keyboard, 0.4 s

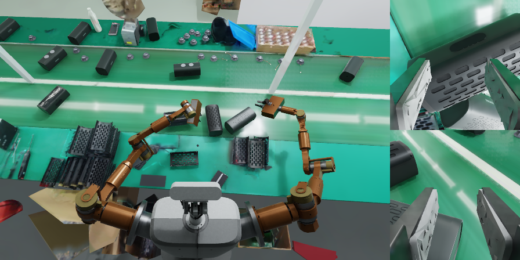R 420 1224 831, -73 41 55, 60 -1 80, 22. L 19 1243 729, 30 93 22, 20 -29 94, 32. Camera 1410, -1 89 46, 100 1 0

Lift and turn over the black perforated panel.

L> a73 r25 s29 k29 q1 l17 x1
